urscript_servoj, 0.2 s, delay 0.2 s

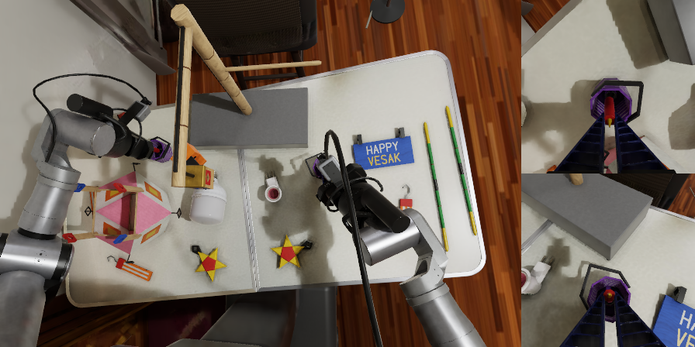R joints -5 -48 22 -104 -53 36 -108, 395 -214 87, 58 44 -69, 61 -79 2, 13. L joints -47 37 -26 -65 44 85 98, 459 283 94, 11 0 -99, -47 -88 -5, 14. Camera 284 -201 903, 11 19 -98, 0 -98 -19
servoj([-0.0815, -0.8435, 0.3879, -1.8151, -0.9311, 0.6227, -1.8923]) # right
rq_move(222) # right
servoj([-0.8153, 0.6493, -0.4475, -1.1415, 0.7713, 1.4844, 1.7178]) # left
rq_move(222) # left

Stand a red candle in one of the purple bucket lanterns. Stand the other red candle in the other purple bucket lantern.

servoj([-0.0866, -0.8329, 0.4001, -1.7890, -0.9359, 0.6069, -1.9092]) # right
rq_move(238) # right
servoj([-0.8130, 0.6358, -0.4548, -1.1141, 0.7654, 1.4610, 1.7280]) # left
rq_move(237) # left
